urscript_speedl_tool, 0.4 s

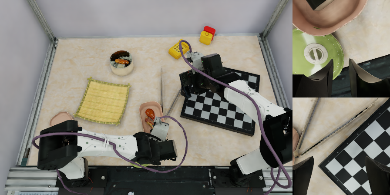R 162 834 503, -38 75 54, 88 11 46, 86. L -4 921 242, 16 90 41, 94 -1 -35, 26. Camera 960, -3 88 48, 100 4 0

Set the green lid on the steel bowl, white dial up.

speedl(in_tool([0.000, 0.000, 0.000, 0.00, 0.00, 0.00]), a=5) # right
rq_move(0) # right
speedl(in_tool([-0.010, 0.001, 0.021, 0.00, 0.00, 0.00]), a=5) # left
rq_move(180) # left
